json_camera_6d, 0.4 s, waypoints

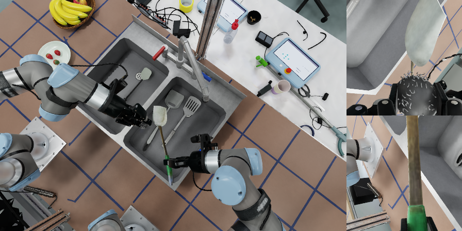R -19 180 663, -80 15 57, 59 8 80, 22. L -106 32 647, 69 47 55, 71 -32 -62, 40. Camera 976, -1 -18 -98
{"right": {"position": [-0.019, 0.180, 0.663], "rotation": [-0.076, -0.984, 0.159, 0.591, 0.084, 0.803], "gripper": 0.022}, "left": {"position": [-0.106, 0.032, 0.647], "rotation": [0.115, -0.824, 0.555, 0.714, -0.320, -0.623], "gripper": 0.040}}

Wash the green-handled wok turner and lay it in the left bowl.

{"right": {"position": [-0.019, 0.180, 0.662], "rotation": [-0.026, -0.984, 0.177, 0.192, 0.169, 0.967], "gripper": 0.000}, "left": {"position": [-0.117, 0.032, 0.662], "rotation": [0.250, -0.873, 0.418, 0.450, -0.277, -0.849], "gripper": 0.000}}
